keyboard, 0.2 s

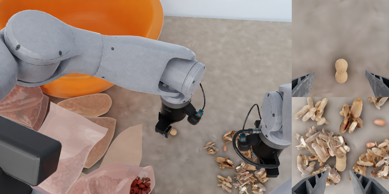R 284 808 337, 0 100 0, -1 0 100, 27. L 68 829 453, 0 100 1, -56 1 -83, 67. Camera 856, 0 83 55, 100 0 0

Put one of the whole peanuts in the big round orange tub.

R> x1 L> f7 s1 x10
